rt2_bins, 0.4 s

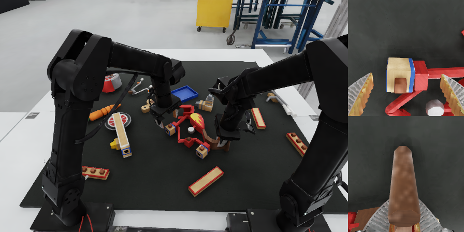R 259 -141 55, 4 16 -99, -100 -4 -5, 14. L 351 49 74, 10 -10 -99, 73 -67 14, 66. Camera -195 -3 566, 75 4 -66, 4 -100 -1

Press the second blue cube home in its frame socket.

0 128 128 128 128 128 128 255 114 111 126 126 131 131 68
